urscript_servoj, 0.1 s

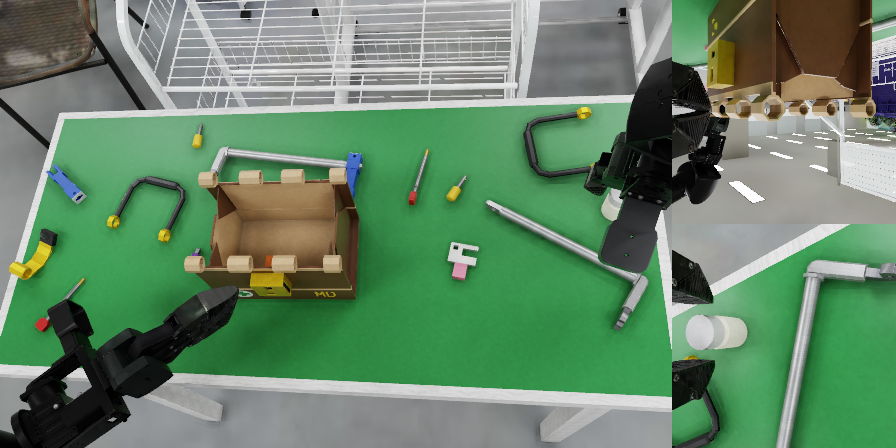R joints -92 -44 122 -52 38 -48 29, 570 -418 103, 24 -7 -97, 30 95 0, 48. L joints 30 28 1 -118 110 37 -6, 374 75 198, 65 -76 0, -2 -1 100, 0. Camera 157 -198 915, 40 19 -90, 10 -98 -16
servoj([-1.6070, -0.7748, 2.1222, -0.9082, 0.6694, -0.8371, 0.5054]) # right
rq_move(124) # right
servoj([0.5194, 0.4878, 0.0211, -2.0585, 1.9284, 0.6465, -0.1054]) # left
rq_move(255) # left

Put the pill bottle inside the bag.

servoj([-1.6078, -0.7708, 2.1227, -0.9045, 0.6677, -0.8366, 0.5123]) # right
rq_move(246) # right
